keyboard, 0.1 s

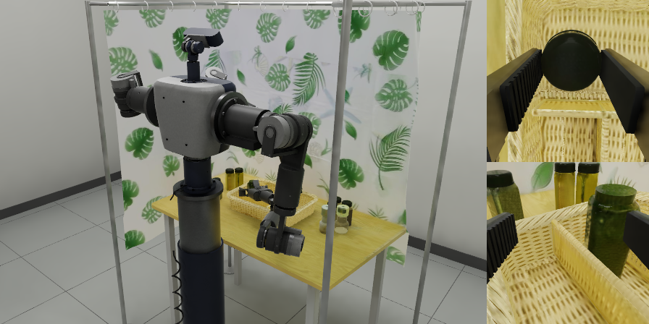R 22 820 1885, -33 22 92, 94 -1 34, 73. L 248 817 1865, 28 95 -15, -63 7 -77, 43. Camera 928, 0 34 94, 100 0 0

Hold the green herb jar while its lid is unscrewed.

R> f1 s1 z2 L> f14 x12
